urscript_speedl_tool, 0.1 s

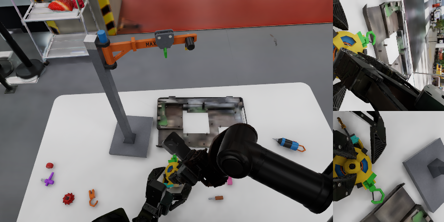R -7 794 283, -35 89 29, 63 0 77, 28. L -2 819 293, 42 41 81, 89 -1 -46, 87. Camera 845, -4 82 56, 100 5 0

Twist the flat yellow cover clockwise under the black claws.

speedl(in_tool([0.000, 0.000, 0.000, 0.00, 0.00, 0.00]), a=5) # right
rq_move(255) # right
speedl(in_tool([-0.027, -0.006, 0.014, 0.00, 0.00, 0.00]), a=5) # left
rq_move(22) # left
